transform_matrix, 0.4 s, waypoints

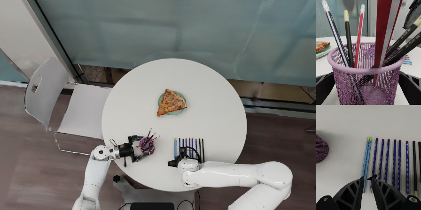R 341 -116 118, 47 10 -88, 11 -99 -5, 17. L 416 64 52, 23 -96 -16, -97 -24 0, 86. Camera 43 -29 1296, 46 2 -89, 1 -100 -2
right matrix: 0.873 0.114 0.474 0.341 0.078 -0.992 0.095 -0.116 0.481 -0.046 -0.875 0.118; gripper: 0.017
left matrix: 0.039 -0.971 0.235 0.416 -0.156 -0.238 -0.959 0.064 0.987 0.001 -0.161 0.052; gripper: 0.086

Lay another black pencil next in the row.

right matrix: 0.939 0.181 0.293 0.346 0.144 -0.979 0.143 -0.017 0.312 -0.092 -0.946 0.190; gripper: 0.018
left matrix: 0.039 -0.971 0.235 0.417 -0.156 -0.238 -0.959 0.065 0.987 0.001 -0.161 0.052; gripper: 0.046
